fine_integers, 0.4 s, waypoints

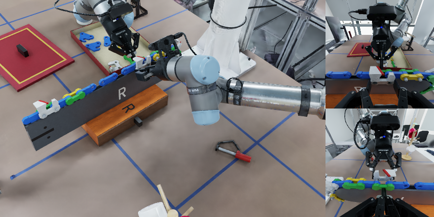R 413 -53 189, 0 82 -58, 100 0 -1, 0. L 412 2 187, 0 -82 -57, -100 0 0, 64. Camera 936 621 904, -47 -46 -75, -75 66 7
41298,-5261,18850,-16495,-16396,-8484,34,41221,202,18737,16431,-16378,8539,6398

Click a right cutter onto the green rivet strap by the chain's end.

41304,-5256,18847,-16498,-16396,-8483,0,41082,-491,18710,16424,-16369,8538,2380
